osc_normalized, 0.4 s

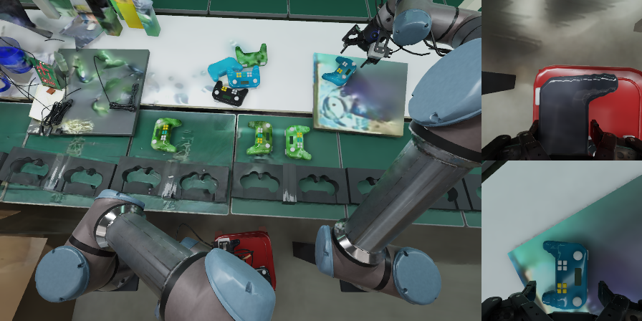R 729 -431 120, 10 11 -99, -61 -78 -15, 88. L -15 47 -229, 0 0 -100, 12 -99 0, 72. Camera 85 0 757, 33 0 -94, 0 -100 0

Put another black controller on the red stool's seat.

[0.000, 0.000, 0.000, 0.000, 0.000, 0.000, -1.00, 0.003, 0.029, -0.019, 0.000, 0.000, 0.000, 0.28]
